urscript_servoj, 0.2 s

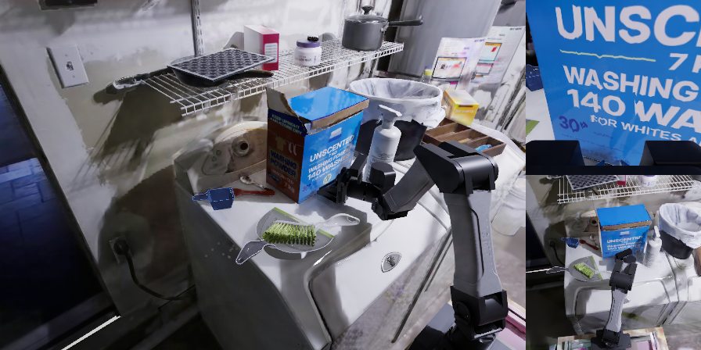R joints -23 124 54 63 -43 -6, 505 -89 14, 93 35 -9, 35 -94 2, 16. Camera 17 535 610, 65 -50 -57, -61 -79 1
servoj([-0.3958, 2.1597, 0.9378, 1.0955, -0.7506, -0.1045])
rq_move(199)

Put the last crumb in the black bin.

servoj([-0.3847, 2.1824, 0.9420, 1.0759, -0.7123, -0.1103])
rq_move(197)
